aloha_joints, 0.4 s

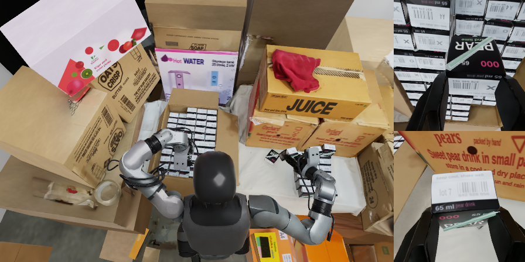R joints 16 -56 -50 -9 60 52 50, 231 -314 173, 78 41 -47, 26 -90 -36, 40. L joints -134 70 -116 -14 1 -39 -62, 253 119 170, 16 -1 -99, 6 100 0, 39. Camera -139 45 1077, 47 2 -88, 1 -100 -2
[-2.341, 1.229, -2.019, -0.241, 0.016, -0.677, -1.085, 0.48, 0.273, -0.978, -0.879, -0.165, 1.045, 0.910, 0.874, 0.49]

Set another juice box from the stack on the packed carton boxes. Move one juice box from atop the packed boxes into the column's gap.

[-2.343, 1.250, -2.019, -0.266, 0.042, -0.703, -1.080, 0.34, -0.135, -0.908, -0.605, -0.389, 1.322, 1.163, 0.492, 0.36]
